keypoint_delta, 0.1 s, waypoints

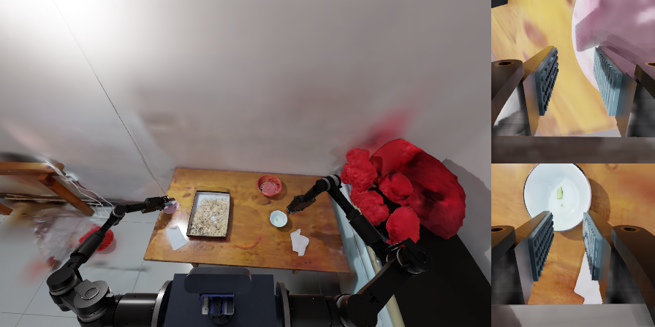R 286 1093 539, -20 97 10, 95 18 24, 24. L -491 1235 682, 47 70 54, -58 71 -40, 30. Camera 1266, 1 77 64, 100 -2 0

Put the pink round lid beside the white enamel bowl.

R500500500496499499505501501 L483500481497504499503498502
